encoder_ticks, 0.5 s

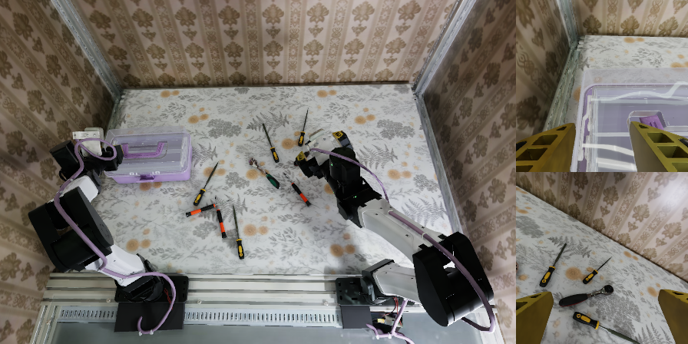R joints 24 70 32 19 11 -20, 359 -163 187, 91 24 -33, 36 -86 37, 93. L joints 30 90 45 11 27 16, 391 474 132, 86 3 -50, 5 -100 2, 45. Camera -150 -38 954, 48 5 -87, 2 -100 -5
2322,2846,2410,2264,2168,1824,93,2393,3070,2561,2172,2352,2229,45

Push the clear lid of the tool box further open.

2498,2874,2434,2302,2294,1686,93,2441,2980,2567,1981,2381,2328,30
